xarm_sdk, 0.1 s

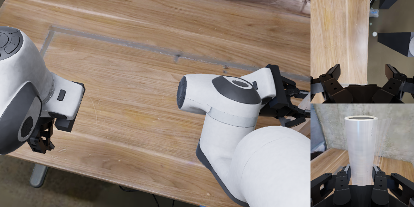R 542 -291 260, 30 -89 -35, -95 -32 0, 38. L 333 255 294, -1 0 -100, -100 -2 1, 85. Camera 115 -26 1042, 40 10 -91, 24 -97 0
right.set_servo_cartesian([541.8, -290.7, 259.9, -179.8, -69.7, -71.8])
right.set_gripper_position(375)
left.set_servo_cartesian([332.9, 254.9, 294.0, 179.4, -0.1, -88.7])
left.set_gripper_position(849)

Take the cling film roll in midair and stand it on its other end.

right.set_servo_cartesian([543.3, -290.6, 256.7, -179.2, -70.0, -72.2])
right.set_gripper_position(0)
